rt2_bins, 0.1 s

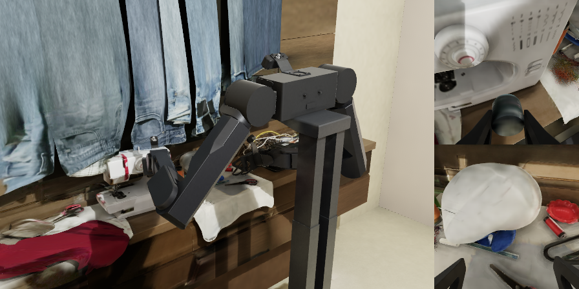R 431 -164 121, 91 24 -34, 25 -97 1, 81. L 417 275 198, 70 -34 -63, -43 -90 1, 28. Camera -986 1161 906, 72 -61 -34, -64 -76 0

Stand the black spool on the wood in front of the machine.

0 128 128 128 128 128 128 47 127 126 119 137 140 110 192
